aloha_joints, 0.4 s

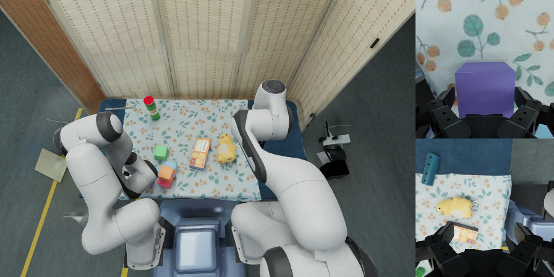R joints -1 -41 1 -153 -1 112 45, 329 -256 505, -1 -3 -100, -100 -1 1, 85. L joints 25 49 -19 -152 -36 203 -71, 309 304 55, 0 -1 -100, 95 -32 1, 85. Camera -92 -26 1340, 45 -3 -89, -4 -100 1
[0.436, 0.848, -0.330, -2.658, -0.623, 3.550, -1.235, 1.00, -0.015, -0.710, 0.019, -2.669, -0.019, 1.949, 0.782, 1.00]

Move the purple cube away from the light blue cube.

[0.419, 0.912, -0.313, -2.614, -0.606, 3.588, -1.258, 0.53, -0.015, -0.710, 0.019, -2.669, -0.019, 1.949, 0.782, 1.00]
